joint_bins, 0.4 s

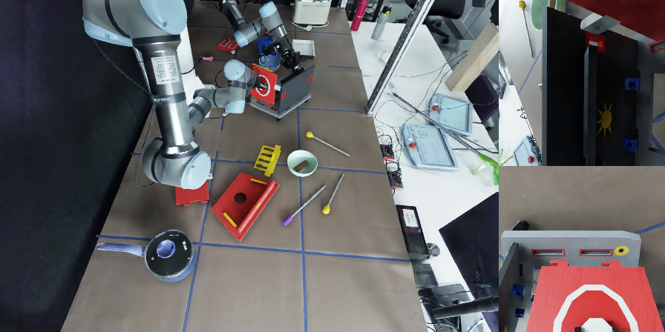R joints 24 -72 109 -41 93 199, 392 -69 184, 35 62 -71, -87 49 0, 30. L joints -33 -129 -93 -129 -90 58, 560 10 216, 53 -46 -72, -52 49 -70, 8. Camera 404 -1125 1024, -3 57 -82, 100 7 1

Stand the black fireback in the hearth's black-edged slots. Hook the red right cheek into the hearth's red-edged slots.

128 128 126 130 128 128 0 128 128 128 128 128 128 1
